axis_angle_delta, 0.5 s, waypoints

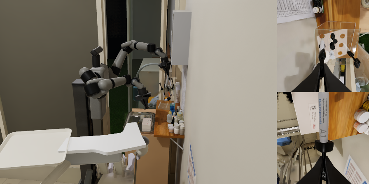R 385 -244 149, 28 -23 -93, 96 -2 29, 4. L 528 85 296, 28 -4 -96, -95 14 -28, 6. Camera 487 -1752 810, -10 93 -34, 99 10 0

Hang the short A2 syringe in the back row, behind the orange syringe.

right position: 0.0 0.0 0.0; rotation: -0.11 0.97 0.23 0.1; gripper: 0.0
left position: 0.3 -0.4 -0.8; rotation: -0.20 -0.56 -0.81 0.5; gripper: 0.1
